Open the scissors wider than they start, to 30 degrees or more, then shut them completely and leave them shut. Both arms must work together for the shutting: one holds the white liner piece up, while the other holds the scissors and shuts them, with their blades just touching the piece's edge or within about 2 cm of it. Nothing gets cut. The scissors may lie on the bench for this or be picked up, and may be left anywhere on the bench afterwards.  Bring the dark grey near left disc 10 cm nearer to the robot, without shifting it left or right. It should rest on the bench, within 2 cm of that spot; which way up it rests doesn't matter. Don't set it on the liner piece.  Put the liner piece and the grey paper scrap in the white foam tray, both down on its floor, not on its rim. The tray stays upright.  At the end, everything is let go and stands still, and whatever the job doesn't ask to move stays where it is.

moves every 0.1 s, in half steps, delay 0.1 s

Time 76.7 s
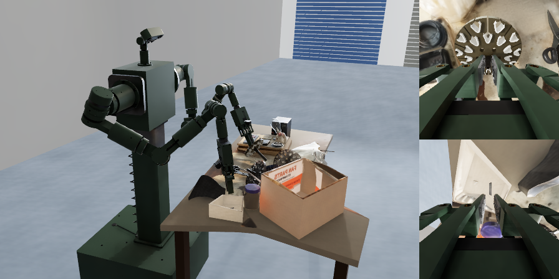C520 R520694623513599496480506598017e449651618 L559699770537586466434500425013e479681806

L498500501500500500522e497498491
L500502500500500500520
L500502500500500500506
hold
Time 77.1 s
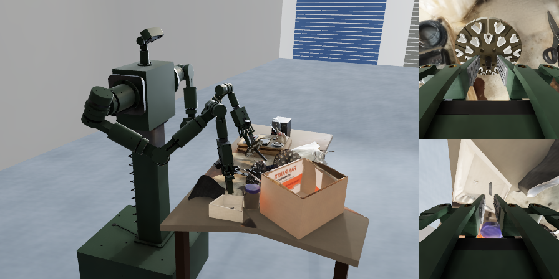C520 R520694623513599496480506598017e449651618 L559699770538586466434500425034e479681805

hold
hold
L493484505
L485468512
L483454517
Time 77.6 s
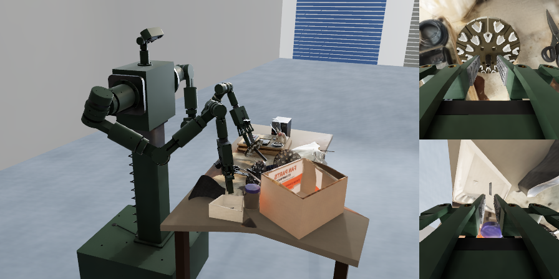C520 R520694623513599496480506598017e449651618 L557696772537587467434500425034e481680804

L480446520
L486456514
L492468507
L497484503e508490482
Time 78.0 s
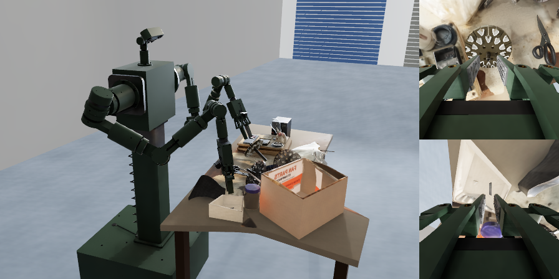C520 R520694623513599496480506598017e449651618 L553687775537587467434500425034e485677802

L500496500e499496485
hold
hold
hold
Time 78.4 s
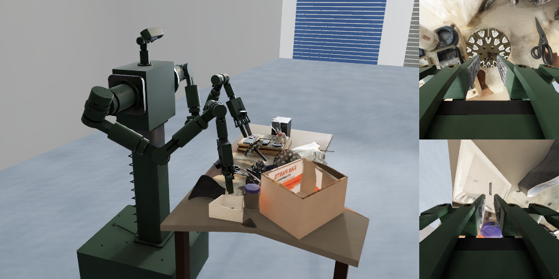C520 R520694623513599496480506598017e449651618 L553686775538586466434500425034e486676800

hold
hold
hold
hold
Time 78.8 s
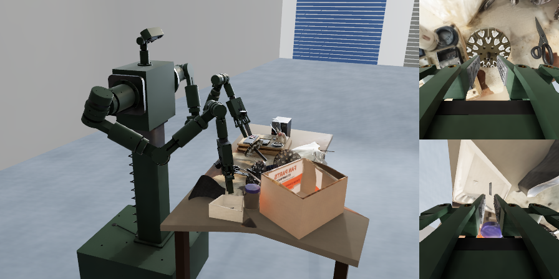C520 R520694623513599496480506598017e449651618 L553686775538586466434500425034e486676800

hold
hold
hold
hold
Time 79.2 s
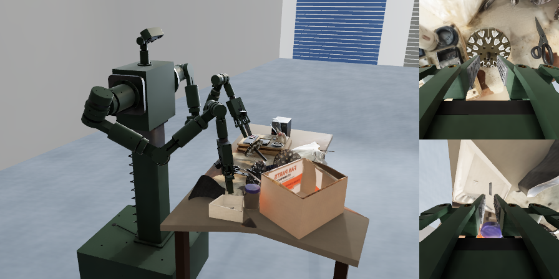C520 R520694623513599496480506598017e449651618 L553686775538586466434500425034e486676800

hold
hold
hold
hold
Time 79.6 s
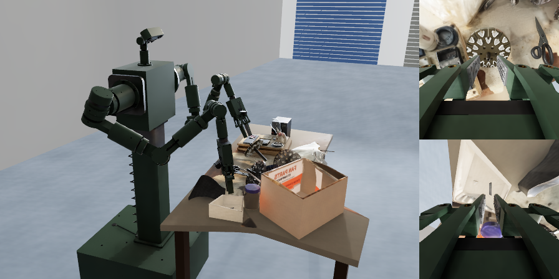C520 R520694623513599496480506598017e449651618 L553686775538586466434500425034e486676800

done
